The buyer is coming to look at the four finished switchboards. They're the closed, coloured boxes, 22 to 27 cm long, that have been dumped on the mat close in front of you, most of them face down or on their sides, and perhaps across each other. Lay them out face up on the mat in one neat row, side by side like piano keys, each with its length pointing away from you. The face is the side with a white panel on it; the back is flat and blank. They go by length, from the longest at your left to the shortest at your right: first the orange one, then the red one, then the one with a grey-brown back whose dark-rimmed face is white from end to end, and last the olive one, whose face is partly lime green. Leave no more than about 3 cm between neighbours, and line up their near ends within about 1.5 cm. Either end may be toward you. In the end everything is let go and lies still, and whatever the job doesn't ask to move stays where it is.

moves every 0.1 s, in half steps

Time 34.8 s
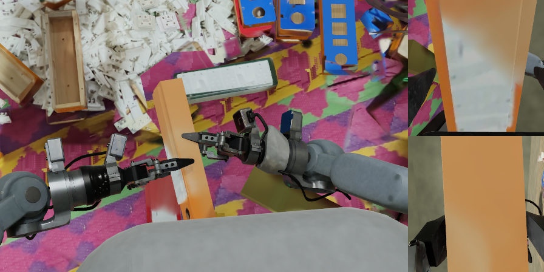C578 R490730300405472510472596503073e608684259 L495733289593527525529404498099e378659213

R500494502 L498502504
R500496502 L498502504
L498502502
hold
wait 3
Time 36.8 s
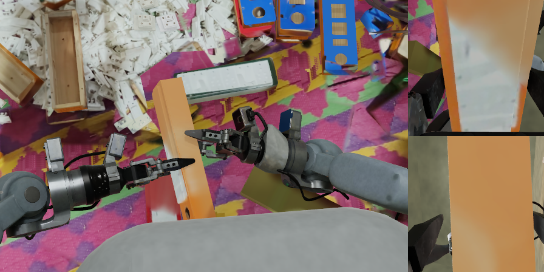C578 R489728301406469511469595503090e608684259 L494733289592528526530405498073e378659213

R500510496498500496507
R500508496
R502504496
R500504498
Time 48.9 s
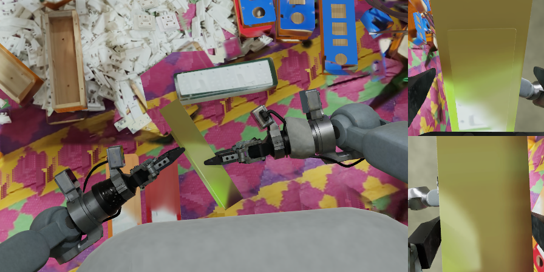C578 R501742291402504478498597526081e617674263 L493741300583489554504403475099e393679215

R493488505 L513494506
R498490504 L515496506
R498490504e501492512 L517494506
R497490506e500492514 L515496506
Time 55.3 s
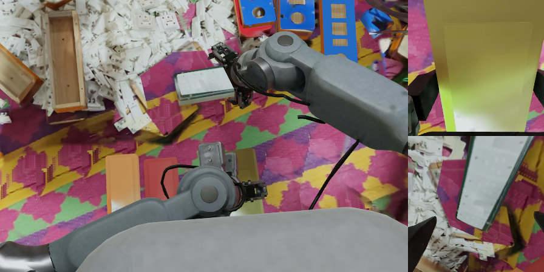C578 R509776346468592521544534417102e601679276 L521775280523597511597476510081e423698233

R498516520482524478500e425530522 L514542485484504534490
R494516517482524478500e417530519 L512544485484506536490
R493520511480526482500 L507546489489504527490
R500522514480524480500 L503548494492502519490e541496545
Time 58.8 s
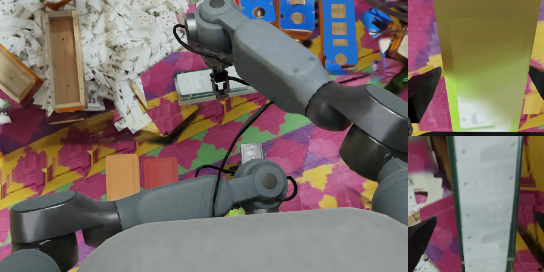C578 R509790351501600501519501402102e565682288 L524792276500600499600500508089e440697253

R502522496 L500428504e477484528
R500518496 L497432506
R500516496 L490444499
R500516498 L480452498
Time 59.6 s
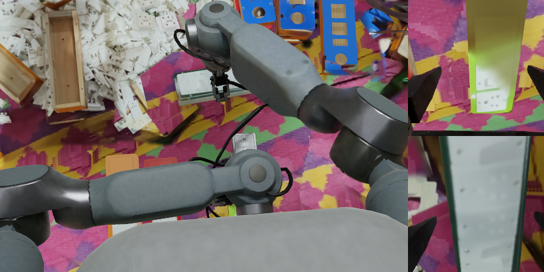C578 R509795351501600501519501402102e562683287 L519774277500600500600500508089e431690263

R498510498 L486486496
R498510496 L488488499e486472539
R500508496 L490488499e487464549
R500508498 L485488506
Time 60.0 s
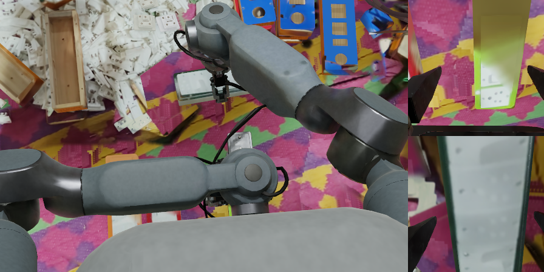C578 R509796351501600501519501402102e561683287 L517772276500600500600500509089e429686268

R500510498 L486490498
R500506498 L492492497e493476529
R500504498 L496496498e499478528
L497498506
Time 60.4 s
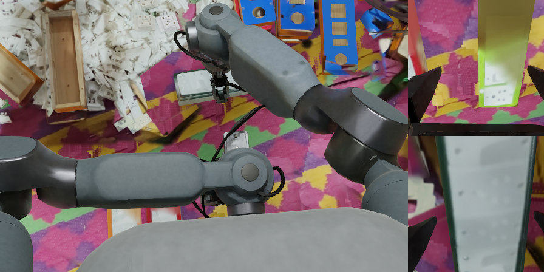C578 R509797351501600501519501402102e560683287 L516770276500600500600500508089e427682272

hold
hold
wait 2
R500500498500502500460
R500500498500502500460
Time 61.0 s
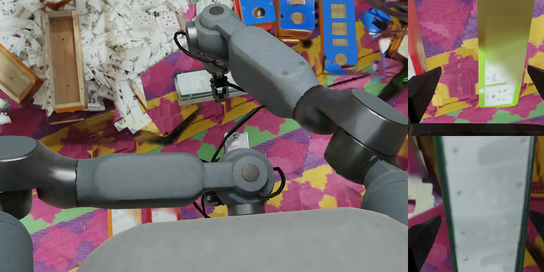C578 R509797351501600501518501402093e560683287 L516770276500600500600500508089e427682272

R500500500500500500460
R502500502500500500460
R502500502500500500460
R502500500500500500460
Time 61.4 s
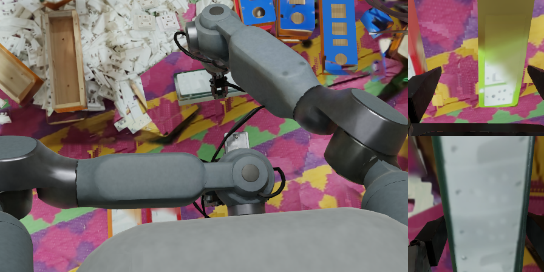C578 R509797350501600501518500402072e560683287 L516770276500600500600500508089e427682272

R502500500500500500460
L480496502
L459494504
R500478500 L439490507502502498500
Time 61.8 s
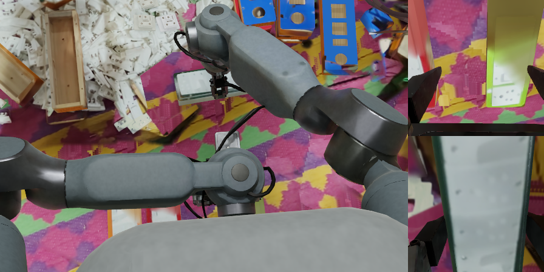C578 R509797350501600500518500402072e561683287 L510769277500600500600500508089e422680272

R500456500 L435486507e434452511
R494436495502494500490 L431486508504502498500e432446513
R487424491502490502490 L432486513506504499500
R483436468502482502490 L441488506504502496500
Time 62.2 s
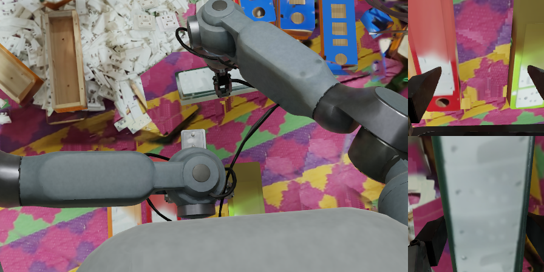C578 R510786348502600500522500402072e570682287 L497767278502600503600498507089e409672271

R483448450502474502490 L451490505504502496500
R483460436500474502490 L457490503504504496500e455464491
R485468432500474502490 L457490503502504496500e457462491
R486474430500474502490 L455490505504504496500
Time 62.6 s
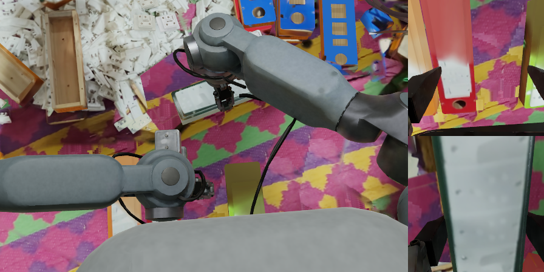C578 R509779336501600501539500408072e580682285 L488765279505600506600494505089e399665268

R486478426500474502490 L457492505504502496500
R486484448500482500490 L472496499
R488486448500480500490 L468494502504502498500
R489486438502472502490 L457490505507506495500
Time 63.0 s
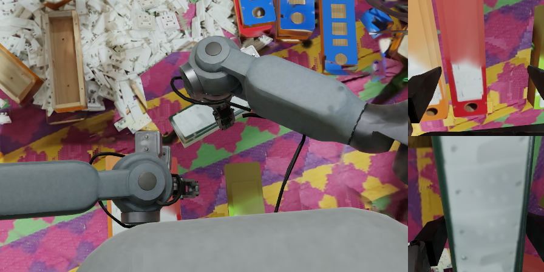C578 R507776324501600501553501415072e585682283 L481764280508599509600491503089e391660263

R491488433500472502490 L453492503504504496500
R490490430498470500490 L447490504504504496500
R488488430500464500490 L441488506507504493500
R488488424500460502490e519482510 L429488506507504495500
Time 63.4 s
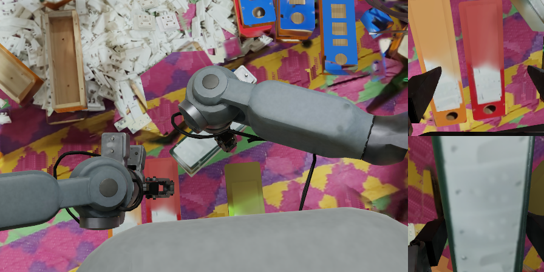C578 R506775310501600501571500430072e589681282 L470762281513598513599487499089e381650254

R490490424500460502490e516478516 L431488502507506495500
R492490431500458500490 L433488507507504493500e456450425
R488492428500458500490 L429488504507504495500e460450423
R490494426500460500490 L437488507507504495500
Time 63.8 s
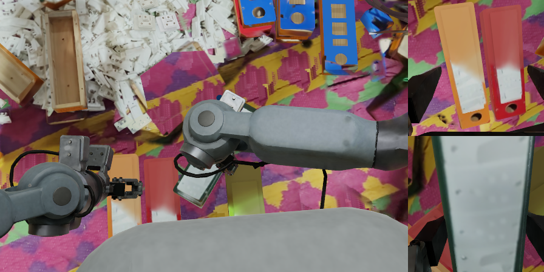C578 R504774296500600501588500453072e592678284 L457760282519597517598482494089e373640240

R492496425500460500490 L443490506507504493500
R492498427500460500490e496486520 L453492507507502493500
R492500425500460500490e491484523 L458498501506502497500
R490504428500460502490 L468498502506504497500
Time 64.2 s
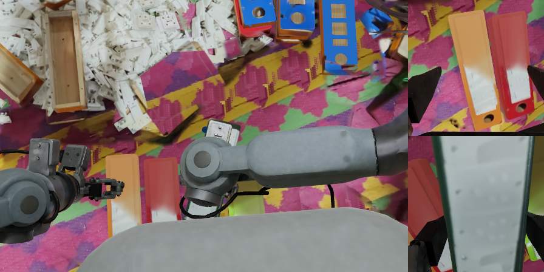C578 R504775281500600501598500480072e591677286 L449757283525594522597477489089e369632231

R490508426500460502490 L470500501504502496500
R491520433500462500490 L470500501504502496500
R489530432498462500490 L470500501
R493542455498476500490e475506505 L468500500502500500500
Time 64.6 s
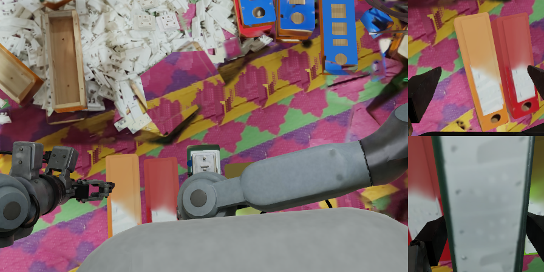C578 R502778269500600501600500505072e588678287 L445757284528593524596475487089e368629227

R498548478500490500490e480508502 L470498503
R502538498 L470498503502500500500
R500528500 L471498505
R496522496 L477500504
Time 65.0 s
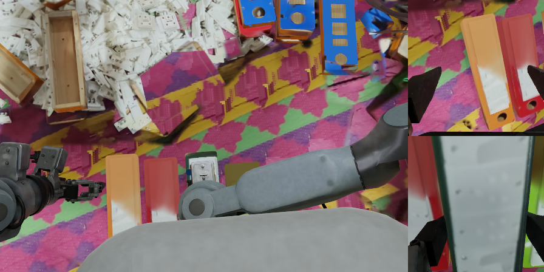C578 R502787267500600501600500509072e585679286 L441756284529592525596474486089e368626224

R496522496 L488502503
R498524498 L494502501
R496524498 L494502501
R496514498 L494502501
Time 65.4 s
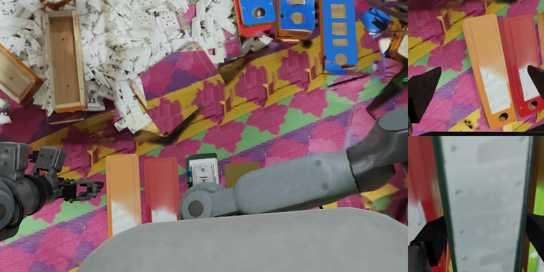C578 R502792267500600501600500509072e584681285 L440756284528592525596474486089e368625224

R496510498 L494502501
R496512498 L496500500
R496514498
R496514496
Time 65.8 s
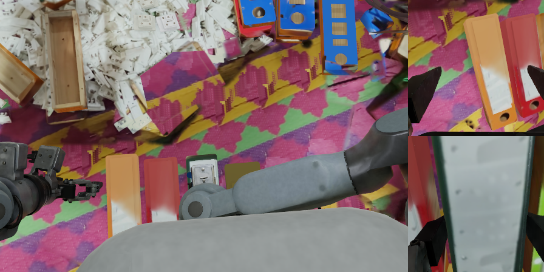C578 R503794267500600501600500509072e583681284 L439756284528593525596475486089e368625223

R496514498
R496514498
R496508498
R496502498e501508490
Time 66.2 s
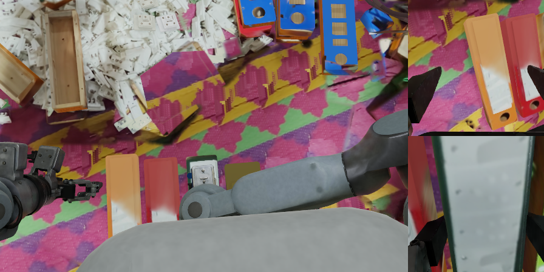C578 R503797267500600501600500509072e582682284 L439756284528593525596475486089e368625223

R494498497e503506490
R496498498
hold
hold
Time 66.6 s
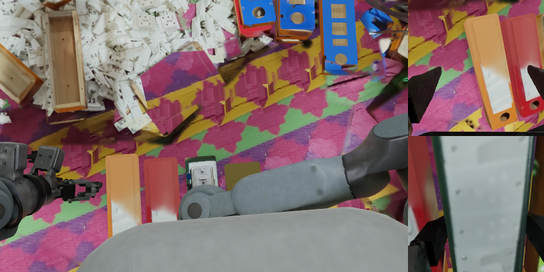C578 R502797266499600501600500509072e583683283 L439756284528593525596475486089e368625223

R498498500500500500514
R498498500500500500510
R498498500500500500508
hold
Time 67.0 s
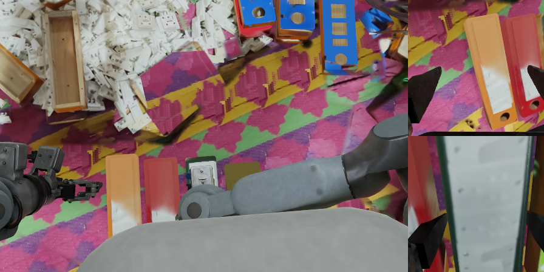C578 R502796267500600501600500509081e583683283 L439756284528593525596475486089e368625223

hold
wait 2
R500480500
R500460500
R502432502
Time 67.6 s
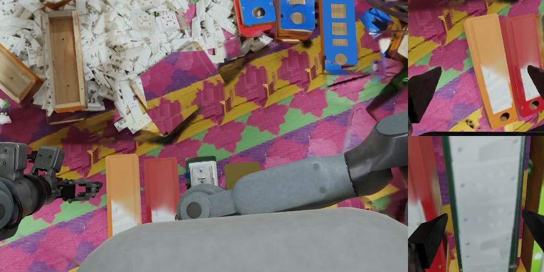C578 R502793266500600501600500509081e583682283 L439756284528593525596475486089e368625223

R504416504
R518408520
R534408534
R551418546
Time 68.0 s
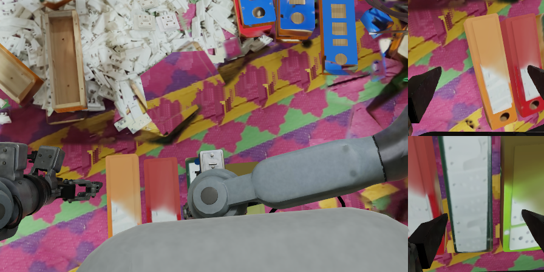C578 R508773271500600501600500509081e593673288 L439756284528593525596475486089e368625223

R551426546
R542446537
R529460529
R515478512
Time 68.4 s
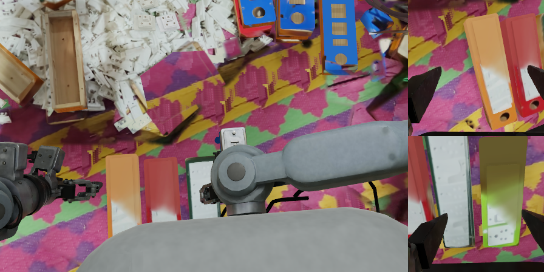C578 R515763277500600501600500509081e602665290 L439756284528593525596475486089e368625223

R507492507e505484511
Re499488510
hold
hold
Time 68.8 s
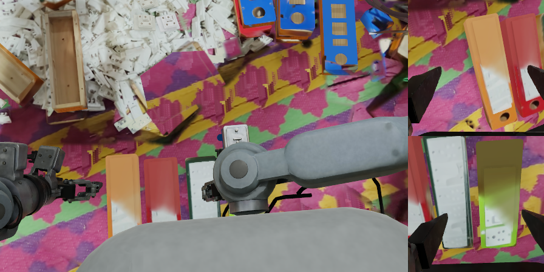C578 R516763278500600501600500509081e603663291 L439756284528593525596475486089e368625223

hold
hold
hold
hold
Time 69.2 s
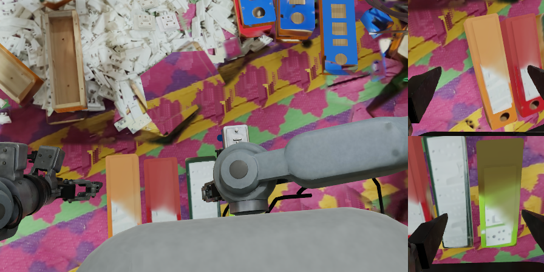C578 R516763278500600501600500509081e603663291 L439756284528593525596475486089e368625223

hold
hold
hold
hold
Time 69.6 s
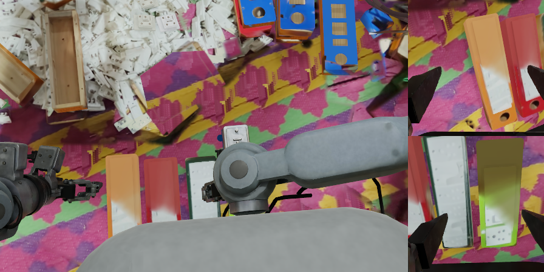C578 R516763278500600501600500509081e603663291 L439756284528593525596475486089e368625223

hold
hold
hold
hold
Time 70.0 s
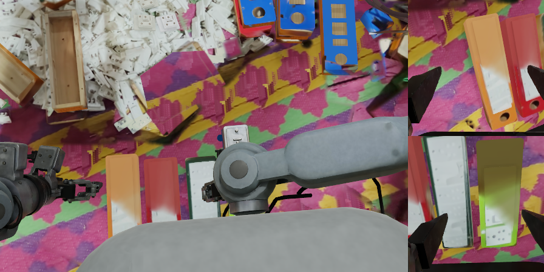C578 R516763278500600501600500509081e603663291 L439756284528593525596475486089e368625223

done
